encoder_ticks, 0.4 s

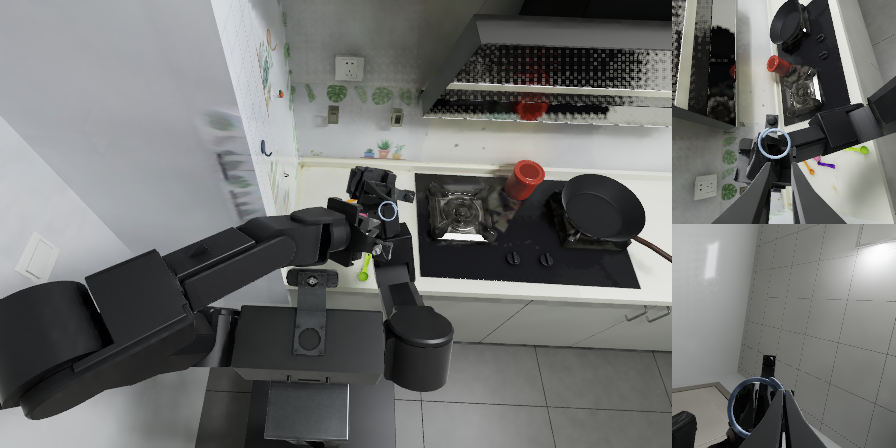R joints -47 -2 12 -100 -26 66 -79, 267 -142 603, -71 -33 62, 69 -16 70, 1. L joints 15 -172 52 120 127 -19 -7, 173 -101 661, 49 -67 -56, -69 9 -72, 13. Camera -185 -45 1271, 51 1 -86, 5 -100 1
1511,2024,2183,913,1751,2796,1145,1,2222,87,2642,3412,3496,1833,1972,13

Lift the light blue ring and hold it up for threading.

1468,1975,2199,869,1670,2749,1254,0,2222,87,2642,3412,3496,1833,1972,14
